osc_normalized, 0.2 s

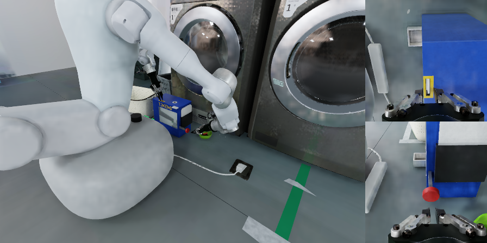R 406 -152 93, -1 82 -57, 100 0 0, 9. L 404 127 256, 0 -42 -91, 100 0 0, 18. Camera -395 -740 728, 67 56 -49, 64 -77 0

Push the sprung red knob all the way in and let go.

[0.006, 0.001, 0.002, 0.000, 0.000, 0.000, 0.82, -0.012, 0.058, 0.112, -0.004, 0.004, 0.010, 0.62]
